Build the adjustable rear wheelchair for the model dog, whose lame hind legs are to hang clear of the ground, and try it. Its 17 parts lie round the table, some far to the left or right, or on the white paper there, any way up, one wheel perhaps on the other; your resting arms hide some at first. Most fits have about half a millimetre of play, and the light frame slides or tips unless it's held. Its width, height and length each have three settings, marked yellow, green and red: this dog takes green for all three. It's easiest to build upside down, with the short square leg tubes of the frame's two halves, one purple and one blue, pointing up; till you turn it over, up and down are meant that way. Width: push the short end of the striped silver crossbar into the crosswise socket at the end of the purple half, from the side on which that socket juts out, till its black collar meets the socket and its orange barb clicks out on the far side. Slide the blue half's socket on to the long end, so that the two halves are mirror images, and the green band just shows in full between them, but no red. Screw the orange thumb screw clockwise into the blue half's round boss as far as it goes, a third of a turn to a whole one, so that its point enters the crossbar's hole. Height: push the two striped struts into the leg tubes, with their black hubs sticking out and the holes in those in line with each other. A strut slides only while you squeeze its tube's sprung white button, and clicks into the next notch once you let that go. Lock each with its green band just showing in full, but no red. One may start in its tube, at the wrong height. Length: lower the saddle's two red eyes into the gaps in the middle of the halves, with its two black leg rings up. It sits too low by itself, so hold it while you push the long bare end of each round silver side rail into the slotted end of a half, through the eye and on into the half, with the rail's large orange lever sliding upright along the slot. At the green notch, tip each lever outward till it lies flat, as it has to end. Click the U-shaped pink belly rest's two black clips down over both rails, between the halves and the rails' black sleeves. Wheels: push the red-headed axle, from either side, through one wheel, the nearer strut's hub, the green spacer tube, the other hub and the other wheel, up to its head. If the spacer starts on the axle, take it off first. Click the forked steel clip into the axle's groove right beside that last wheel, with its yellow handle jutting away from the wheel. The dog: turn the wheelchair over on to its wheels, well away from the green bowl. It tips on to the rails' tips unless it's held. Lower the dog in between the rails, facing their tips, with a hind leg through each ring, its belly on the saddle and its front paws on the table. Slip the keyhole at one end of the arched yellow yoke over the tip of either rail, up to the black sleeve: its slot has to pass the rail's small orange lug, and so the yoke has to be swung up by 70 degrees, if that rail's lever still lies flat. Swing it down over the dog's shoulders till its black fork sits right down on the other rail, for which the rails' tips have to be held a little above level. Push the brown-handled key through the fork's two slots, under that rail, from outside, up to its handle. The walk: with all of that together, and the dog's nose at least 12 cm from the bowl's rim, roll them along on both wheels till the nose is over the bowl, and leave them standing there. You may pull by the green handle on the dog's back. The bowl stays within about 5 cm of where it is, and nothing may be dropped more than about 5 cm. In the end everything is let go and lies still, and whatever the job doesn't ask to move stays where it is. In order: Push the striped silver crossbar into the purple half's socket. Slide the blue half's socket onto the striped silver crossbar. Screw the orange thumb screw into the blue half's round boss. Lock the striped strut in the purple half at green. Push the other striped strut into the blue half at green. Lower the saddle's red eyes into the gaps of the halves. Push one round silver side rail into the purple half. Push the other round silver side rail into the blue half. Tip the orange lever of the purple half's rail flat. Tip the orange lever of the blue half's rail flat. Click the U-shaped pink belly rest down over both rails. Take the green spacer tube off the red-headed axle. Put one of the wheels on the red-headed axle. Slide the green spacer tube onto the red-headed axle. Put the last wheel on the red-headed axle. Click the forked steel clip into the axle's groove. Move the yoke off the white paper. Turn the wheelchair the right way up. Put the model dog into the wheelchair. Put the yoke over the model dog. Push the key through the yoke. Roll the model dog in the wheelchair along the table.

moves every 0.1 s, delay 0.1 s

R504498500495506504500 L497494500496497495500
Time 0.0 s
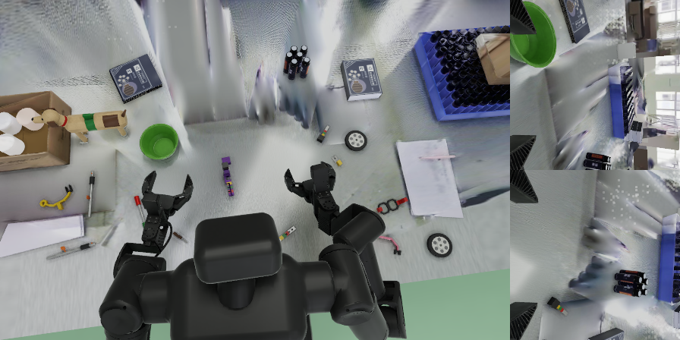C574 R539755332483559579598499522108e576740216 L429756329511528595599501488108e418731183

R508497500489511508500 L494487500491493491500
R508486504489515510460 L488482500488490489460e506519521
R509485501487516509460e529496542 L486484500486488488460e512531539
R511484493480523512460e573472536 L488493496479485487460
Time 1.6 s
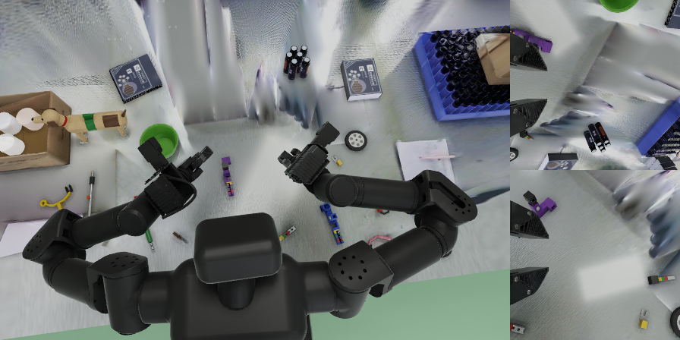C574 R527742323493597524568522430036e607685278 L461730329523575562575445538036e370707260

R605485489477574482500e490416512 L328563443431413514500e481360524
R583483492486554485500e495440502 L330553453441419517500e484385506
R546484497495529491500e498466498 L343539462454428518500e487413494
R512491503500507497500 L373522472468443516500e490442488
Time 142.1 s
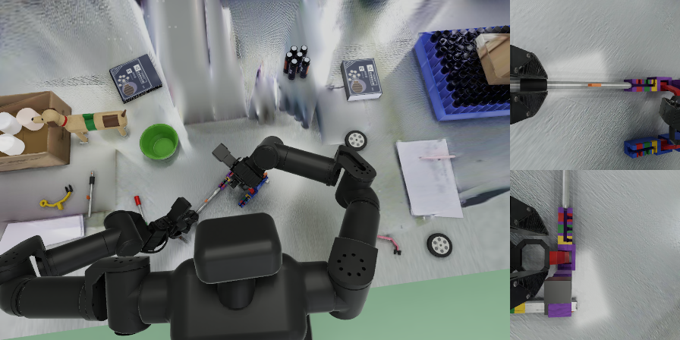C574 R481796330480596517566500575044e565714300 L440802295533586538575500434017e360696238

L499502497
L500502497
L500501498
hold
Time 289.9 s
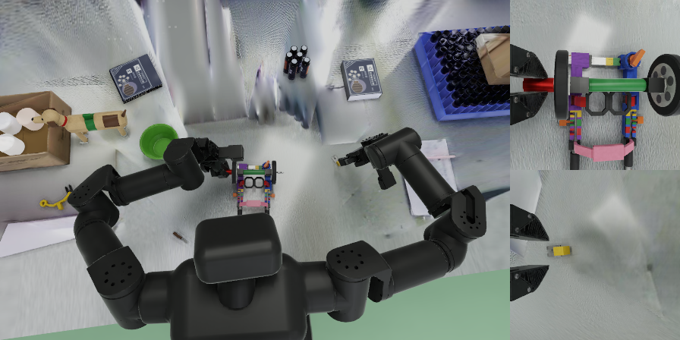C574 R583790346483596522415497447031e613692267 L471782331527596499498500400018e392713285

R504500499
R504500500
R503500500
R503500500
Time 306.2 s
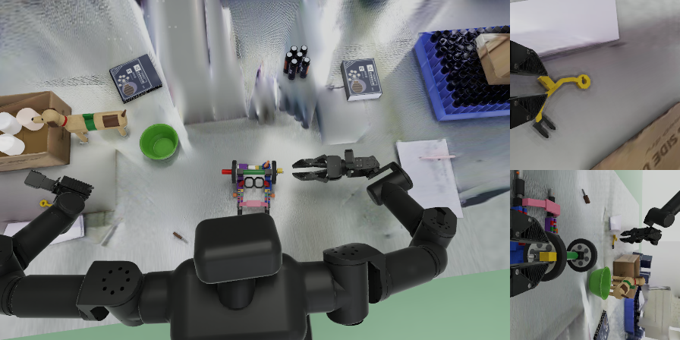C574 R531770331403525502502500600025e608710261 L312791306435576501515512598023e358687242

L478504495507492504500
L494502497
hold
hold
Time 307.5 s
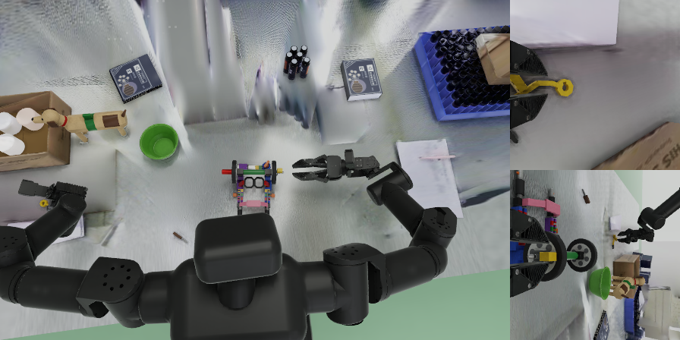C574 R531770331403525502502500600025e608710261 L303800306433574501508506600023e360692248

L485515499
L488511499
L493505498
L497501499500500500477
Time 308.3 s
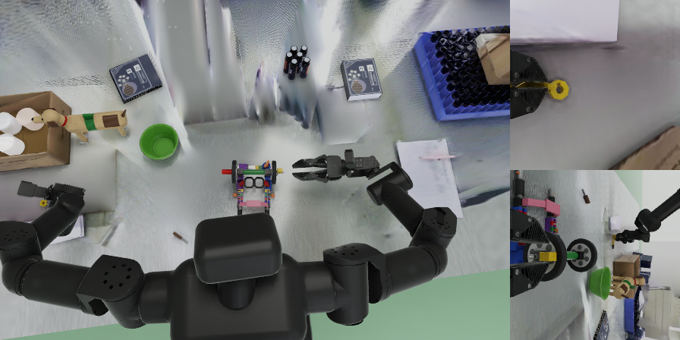C574 R531770331403525502502500600025e608710261 L300804306433574501508506599008e361694249

L499500499500500500493
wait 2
L500490499
L501480499
L503470502
L506466504
L504478505
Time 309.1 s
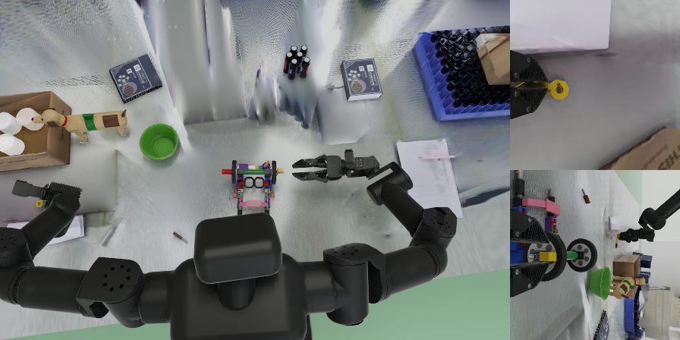C574 R531770331403525502502500600025e608710261 L301794304433574499508508599008e360690246

L501491505
L501498503
L500498503
L500498503
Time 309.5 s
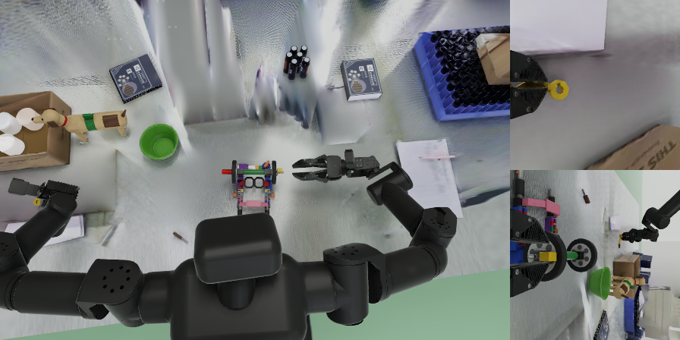C574 R531770331403525502502499600025e608710261 L302792304434575500510509599008e359687242

L500497502
L500497502
L500498503
L500498503
L500498503
L499498503
L499497503
L500498503
L514495501496505497493
L527492500491510494493
L533490500489513493493
L534491501488514493493
L536492500487515492493
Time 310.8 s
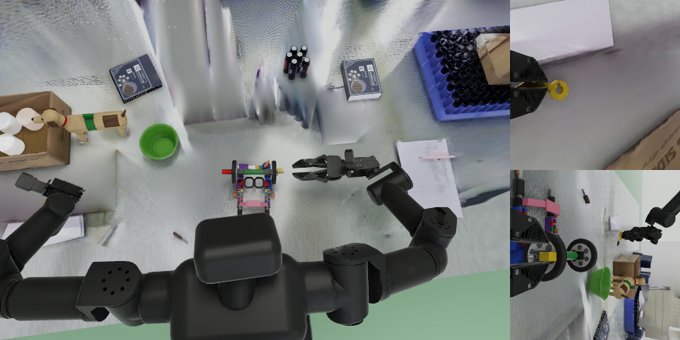C574 R531770331403525502502499600025e608710261 L314791302440580497527523593008e358684239

L538491500487515492493
L544492499487517492493
L550493499487519490493
L557494497486521489493
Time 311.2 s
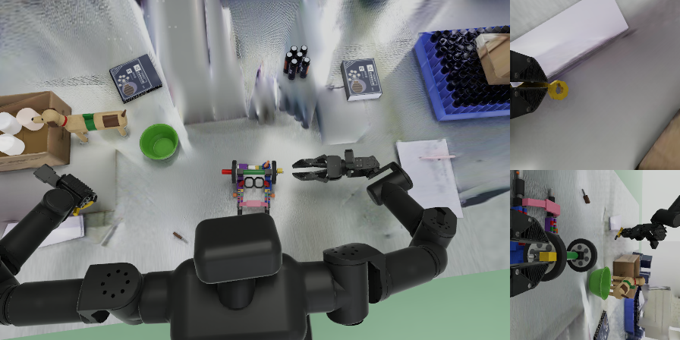C574 R531770331403525502502499600025e608710261 L333789300451587493553536576008e358683237

L561494496486522488493
L565495496487523487494
L566496496488523488494
L567497496489524488494
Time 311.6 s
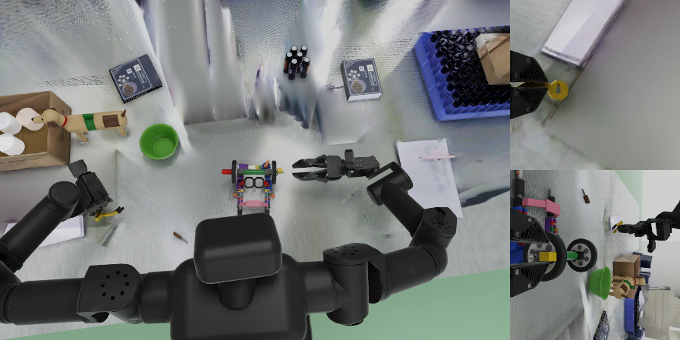C574 R531770331403525502502499600025e608710261 L359788295464592488580538546008e358683240

L568497495490524487494
L567497495491523487494
L567498494492523487494
L567498494493523488494e507518522
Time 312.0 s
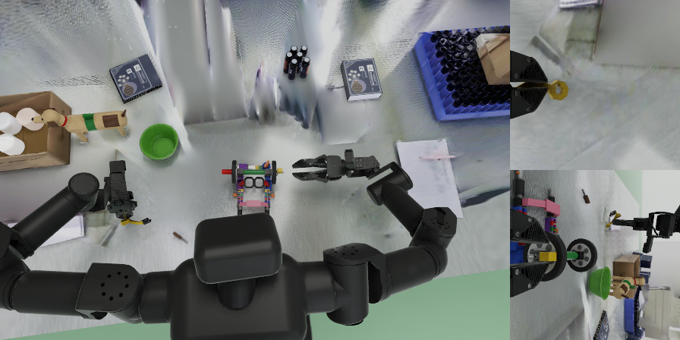C574 R531770331403525502502499600025e608710261 L387787291478596484596524511008e360686248

L568499493494523487494e509521524
L570502490494522486494
L569501490495522486494
L569500491496523486494
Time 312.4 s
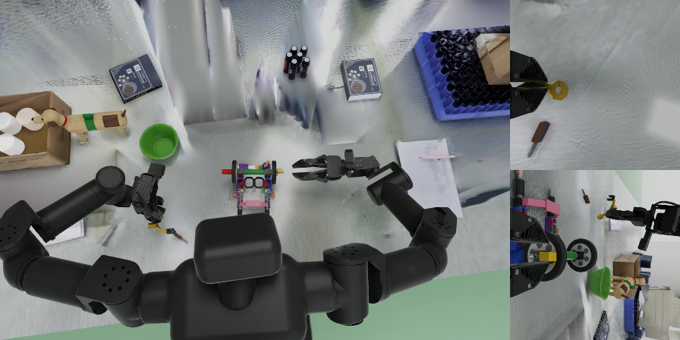C574 R531770331403525502502499600025e608710261 L415787288491598481597505477008e365694260

L568500491496523486494
L569501491497522486494
L568502492499522486494
L569502491499522485494
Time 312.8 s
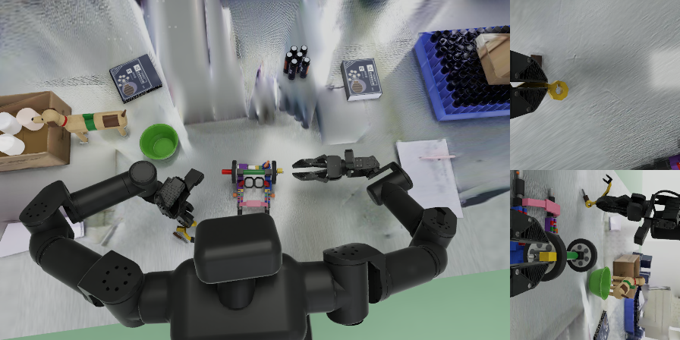C574 R531770331403525502502499600025e608710261 L444788283504597477583484447008e375702273

L569501491499522485494
L569501491501522485494
L569501491502522484494
L569501490502522483494
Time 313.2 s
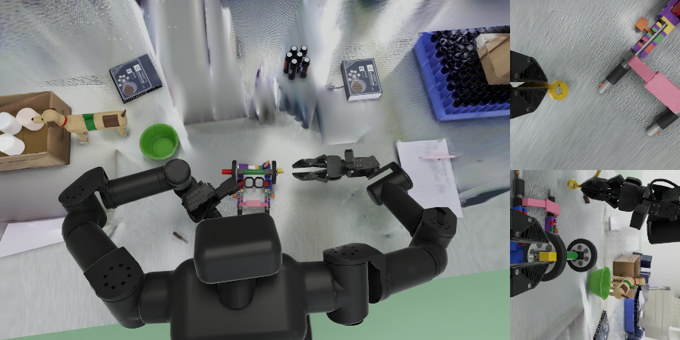C574 R531770331403525502502499600025e608710261 L472789279517595474556469423008e391712284

L570501490503522483494
L569501489504522483494e547521511
L567501488505523482494e544519506
L563503490507523483494
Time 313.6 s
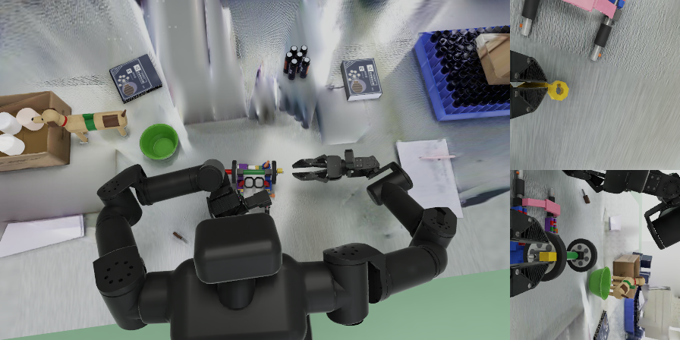C574 R531770331403525502502499600025e608710261 L499791275531591471519465408008e409721289

L564503487507523482494
L559504488508522482494e523488517
L552506491509522484494e521482519
L539508496510519487494
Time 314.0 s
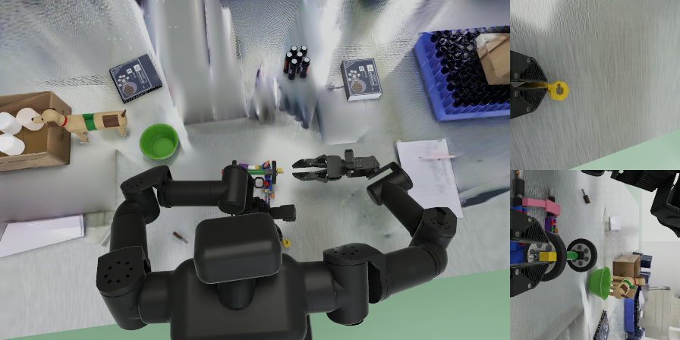C574 R531770331403525502502499600025e608710261 L526793271545584469478477405008e421721293

L536508496509515487494
L533508496508514488494
L533507497508514488494
L534505498509514487493
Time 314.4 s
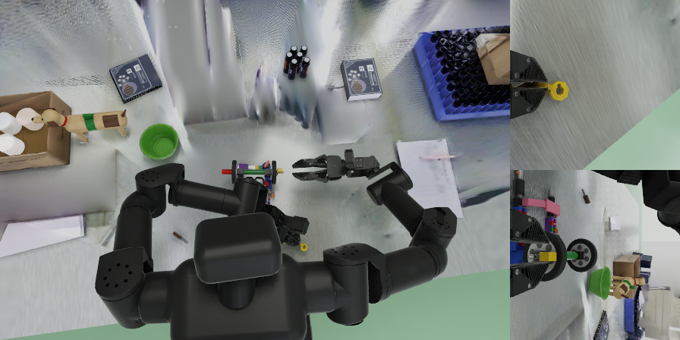C574 R531770331403525502502499600025e608710261 L539796269553579468458492410008e427720295

L535504497509514486493e515509495
L521509498505508492493e509513491
L506514497
L501515499
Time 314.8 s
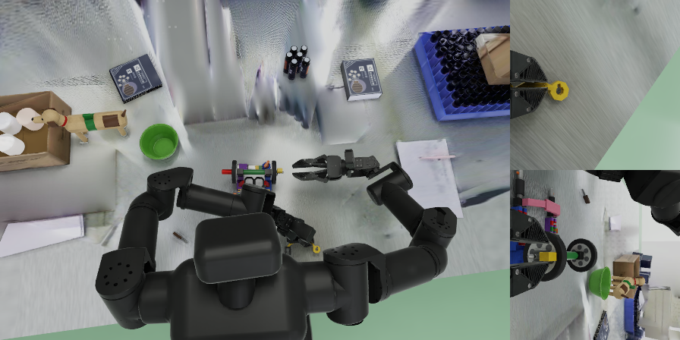C574 R531770331403525502502499600025e608710261 L547800268558574468447505415008e431722293

L501514500
L501508499
Le499506495
Le499505496
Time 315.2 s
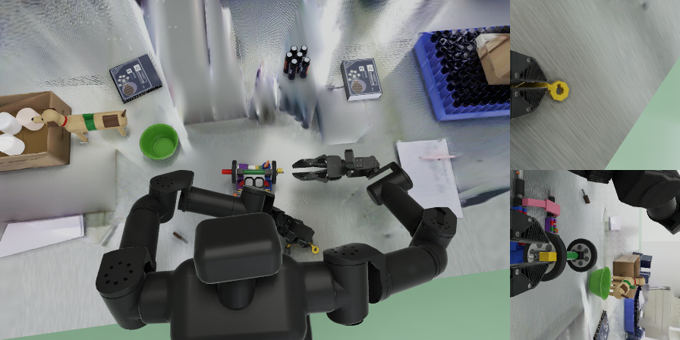C574 R531770331403525502502499600025e608710261 L547803268558574467447505415008e431724291

hold
hold
hold
hold
R498493496508500501517 L500499501500500500514
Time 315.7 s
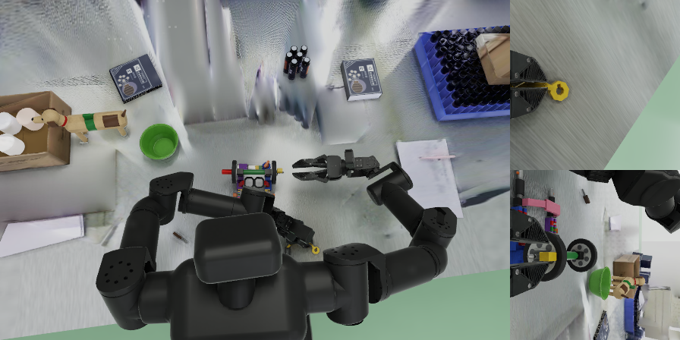C574 R531770331403525502502499600025e608710260 L547803268558574467447505415008e431725291

R497486492516500501517 L500499501500500500512
R494492485524500500512 L500499501500500500509
R492499482531501500505
R490512480533501499500 L494491504e491502497
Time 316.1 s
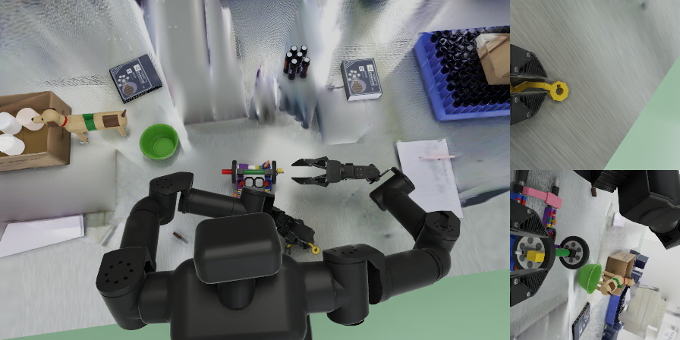C574 R528766326403522511502464593040e609710257 L548803268559574467447505415018e430725291

R489519482532502498500 L489483507e484500499
R493513490519502500500 L494488504
R496517491515501500500e489521491 L492482505
R495527489519500498500 L485473509
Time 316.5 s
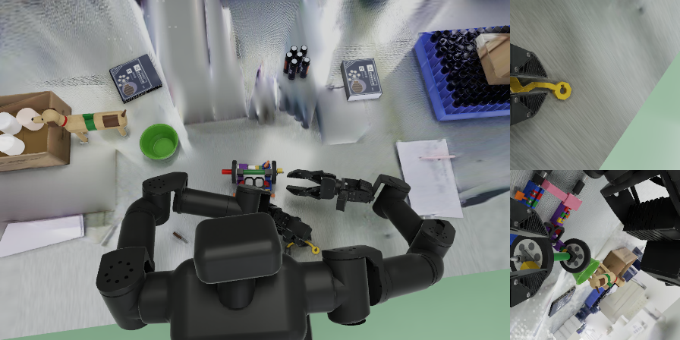C574 R525773320404520519501433574041e606716254 L543797269558574467447504415018e426723292

R496518493511501500500 L478479513508505501500
R499502501503502501500 L472493511515510504500
R500499502 L460501513522515508511e487473515
L452502517526518510511e488466517
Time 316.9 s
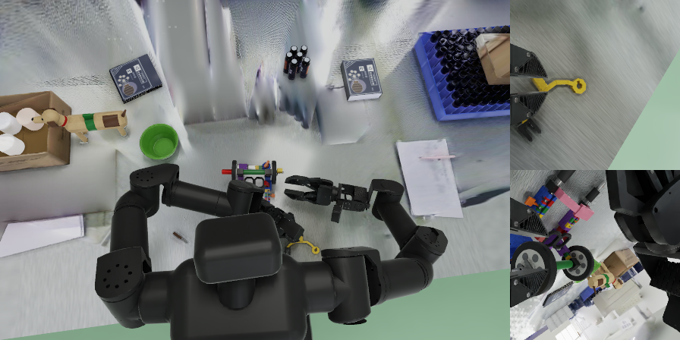C574 R524777318404518522501426567041e603721252 L531793275550583476436516425021e420714297

L445501519527521512508
L440502522529524515500
L438502526528526518500
L438502524525527520500
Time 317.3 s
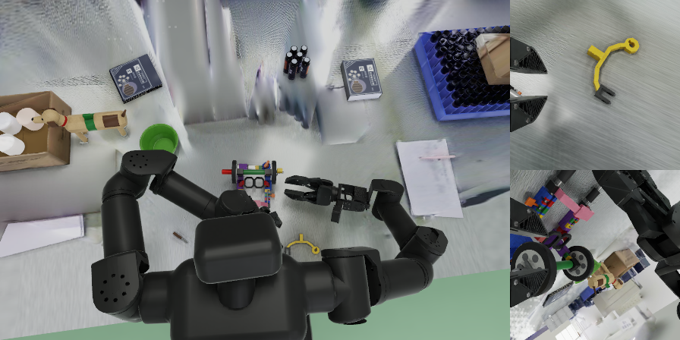C574 R524777318404518522501426567041e603721252 L508793284527596499412524459029e420696304

L442502525522524520500e517456510
L446502522519522520500e517468505
L457502517514518517500
L465500515511515515500
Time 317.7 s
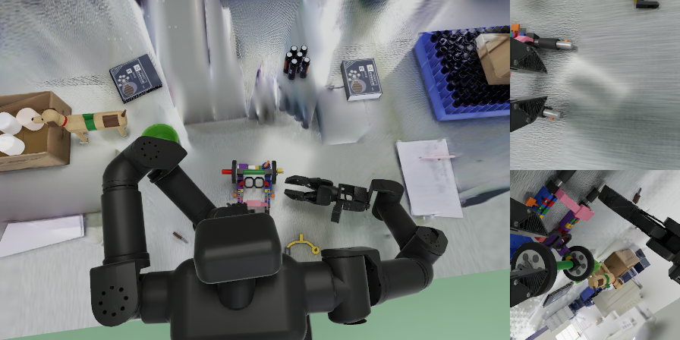C574 R524777318404518522501426567041e603721252 L486794293502597523400503497029e427680308

L481499509506509509500e508490501
L494500503502503503500e497501500
L499501500
hold
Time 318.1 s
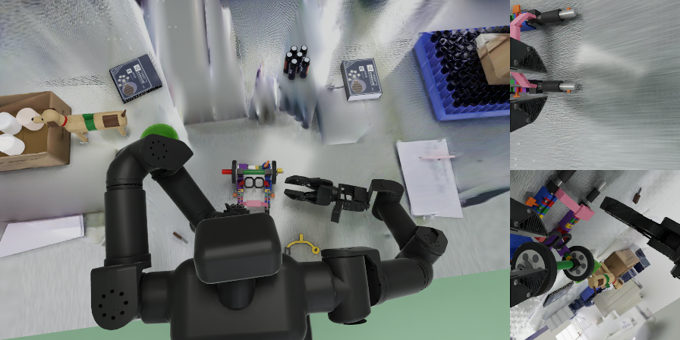C574 R524777319404518522501426567041e603721252 L483793295499597526400498502029e430677309

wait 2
L499512503500501499500
L498523505
L496526504499501500500e487525498
L499522503e483527497
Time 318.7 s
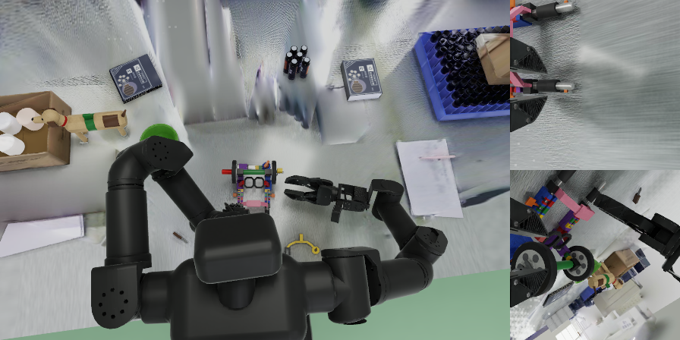C574 R524777319404518522501426567041e603721252 L483800297501596527400499504029e429681309

L497515502
L500508500
L501503500500500500472e492509498
L500502499500500499472e492507498
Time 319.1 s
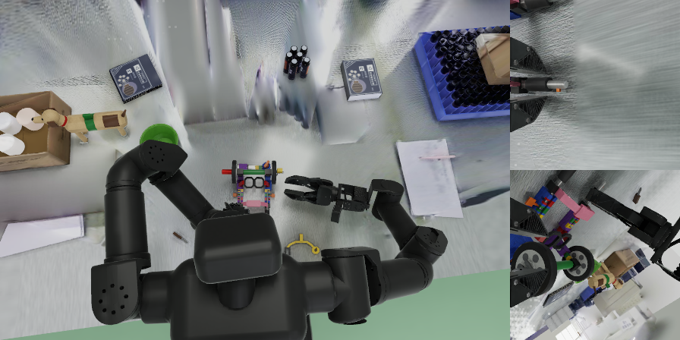C574 R524777319404518522501426567041e603721252 L482804298500597526400499504020e425687308

L500502499499499499481
L500501499499500500485
L500501499500501500485
L500501499500501500484
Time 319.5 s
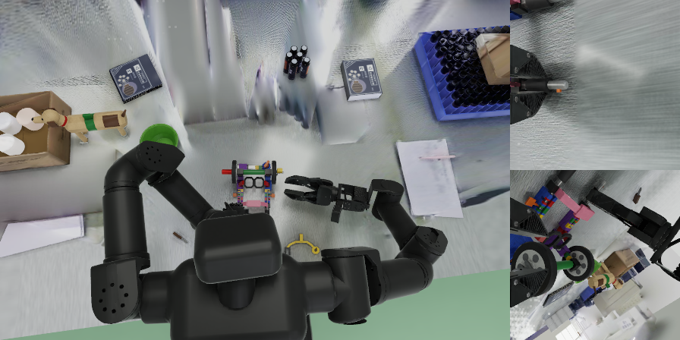C574 R524777319404518522501426567041e603721252 L482804298501597526400500503017e424688307

hold
hold
L500495502497500500490
L501488505494499500490
L502478509490499500490e469487496
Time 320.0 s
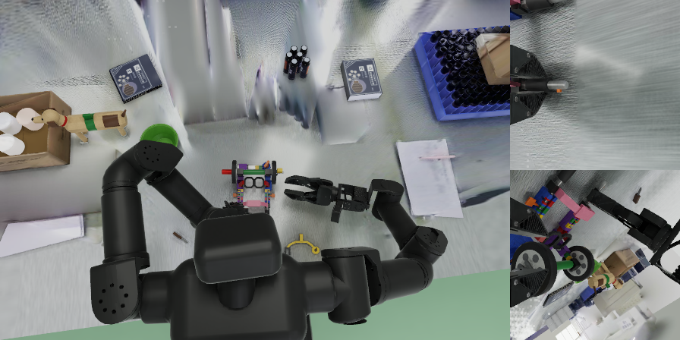C574 R524777319404518522501426567041e603721252 L482802298500598521400500503017e420685307

L502472512487500500490e466485494
L502470514485499499490
L502471516485499499490
L502472518486499499490
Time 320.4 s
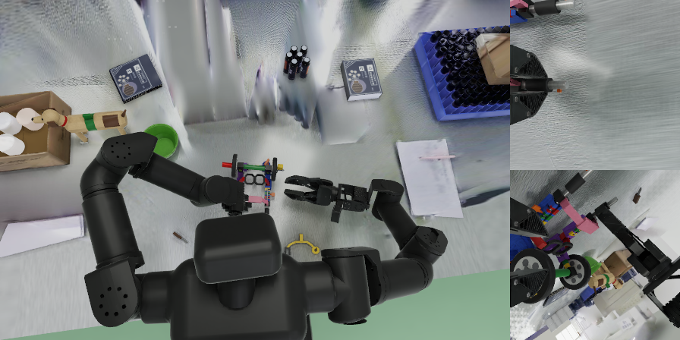C574 R524777319404518522501426567041e603721252 L482790300500600495400500503017e412679306

L502473520486499500490
L502473522486499500490
L502475523486499500490e505506501
L502476523485499500490e509513502
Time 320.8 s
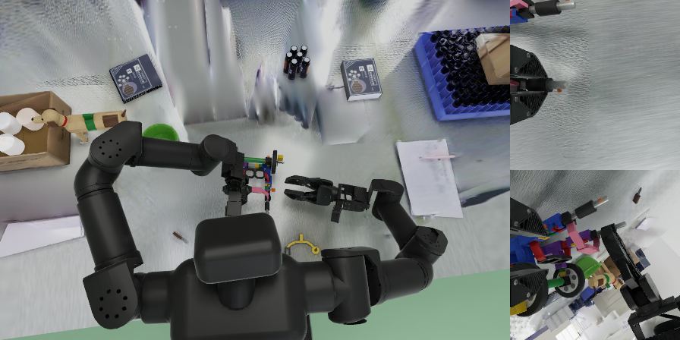C574 R524777319404518522501426567041e603721252 L482779306499596471400500503017e413678306

L503478521484499500490
L502482516487500500490
L502486510490500500490
L502493505495500500490
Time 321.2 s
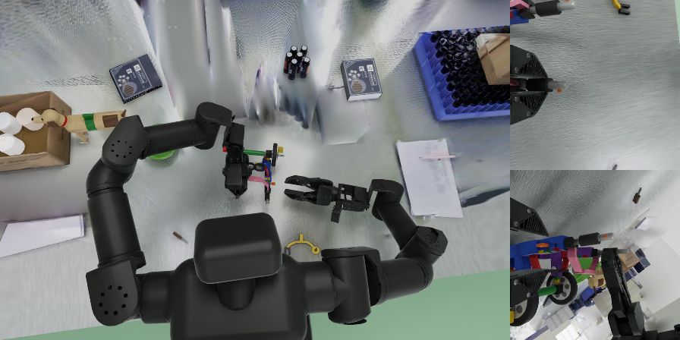C574 R524777319404518522501426567041e603721252 L482772311498589455400499503017e417681307

L502498502e500507499
Le497505499
L502499500
hold
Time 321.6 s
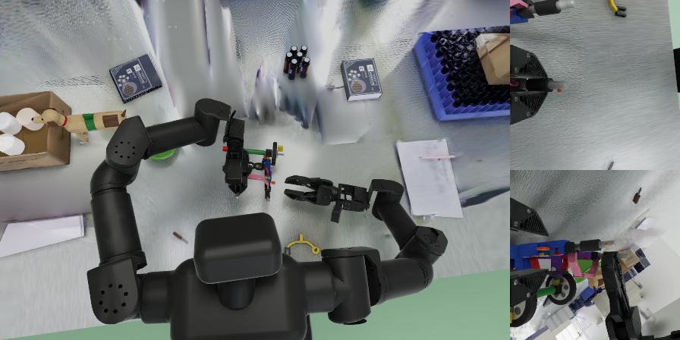C574 R524777319404518522501426567041e603722252 L482772311498589454400499503017e418683307

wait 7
R487504500502500502500
R474508500504501503500
R468510500505502503500
R470511500505502503500
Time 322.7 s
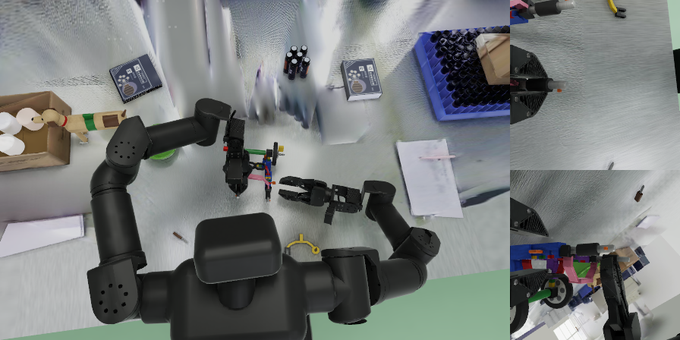C574 R516781319404515524504422563041e599726252 L483772312498589454400500503017e418684307

R474507502503501502500
R478504505 Le496508498
R487501503 Le496509498
R492499501
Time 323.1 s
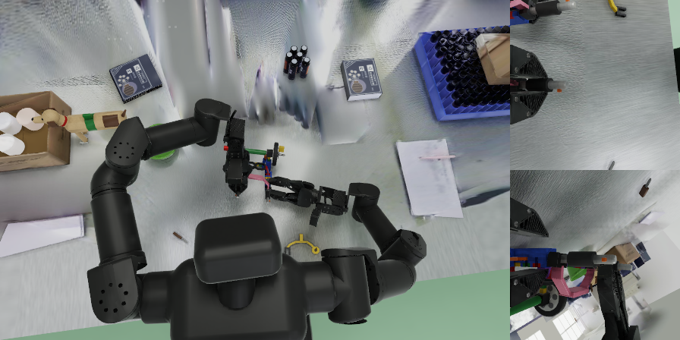C574 R507783320404512526506421561041e595730251 L483772312498589455400500503017e417685307

R497500500500500500460
R498499500500500500460
R499499499500499500470
R499500499500499500478
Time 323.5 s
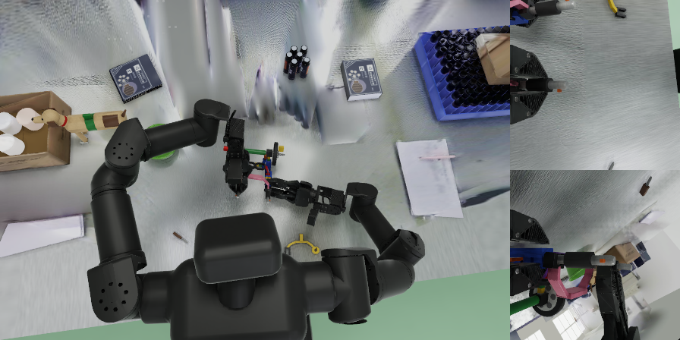C574 R507783320404513526506421561023e595731251 L483772312498589455400500503017e417686307

R499500499500500500478
R499499499500500500478
hold
hold
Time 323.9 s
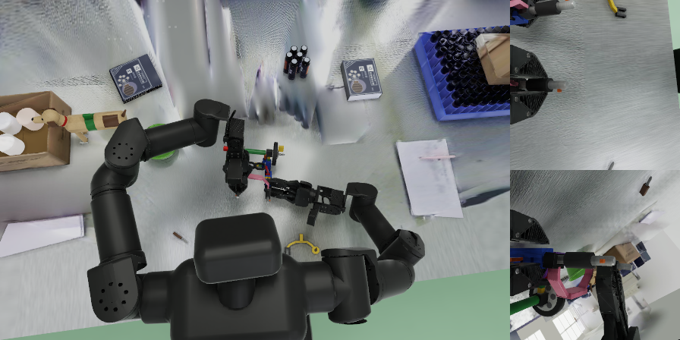C574 R507783320404513526506421561023e595731251 L483772312498589455400500503017e417686306

L500500500500500500516
L500500500500500500516
L500500500500500500513
L500501500500500500506
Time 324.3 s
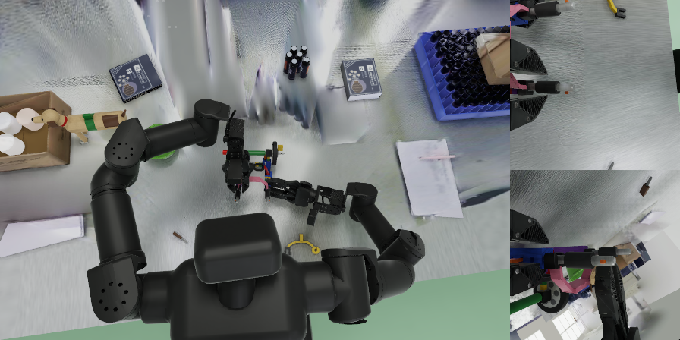C574 R507783320404513526506421561023e595731251 L483772312498589454400500503030e417686306

hold
hold
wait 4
L500494503
L500488507
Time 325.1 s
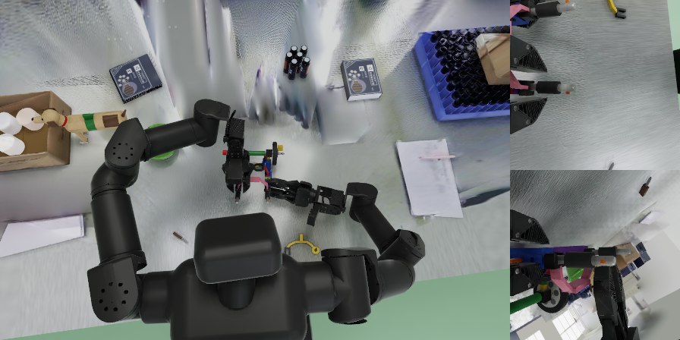C574 R507783320404513526506421561023e595730251 L483771312498589454400500503032e417685307

L500481512
L500477514
L482478508
L464481503
